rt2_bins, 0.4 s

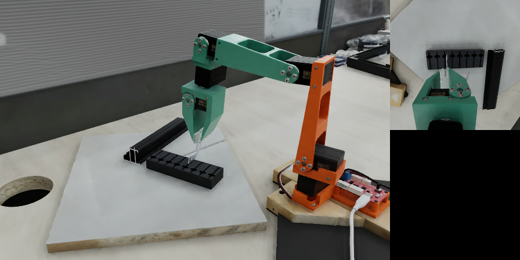R 164 -57 84, 10 -7 -99, 95 -30 12, 1. Camera 53 400 298, 22 -88 -42, -97 -23 -1

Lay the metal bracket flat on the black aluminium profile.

0 138 114 132 108 79 115 255
